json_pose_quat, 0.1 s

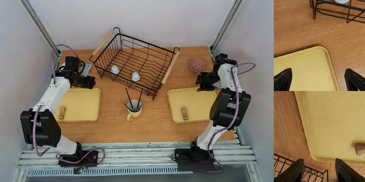R 354 -362 119, 14 28 -95, -99 -1 -15, 41. L 381 260 155, 44 -16 -88, -28 -96 3, 69. Camera -130 -22 951, 49 1 -87, -2 -100 -2
{"right": {"position": [0.354, -0.362, 0.119], "rotation": [0.153, -0.708, 0.688, 0.047], "gripper": 0.041}, "left": {"position": [0.381, 0.260, 0.155], "rotation": [0.048, 0.961, -0.135, 0.236], "gripper": 0.069}}

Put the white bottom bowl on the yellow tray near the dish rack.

{"right": {"position": [0.389, -0.377, 0.128], "rotation": [0.143, -0.712, 0.688, -0.008], "gripper": 0.040}, "left": {"position": [0.410, 0.235, 0.176], "rotation": [0.038, 0.958, -0.135, 0.249], "gripper": 0.070}}
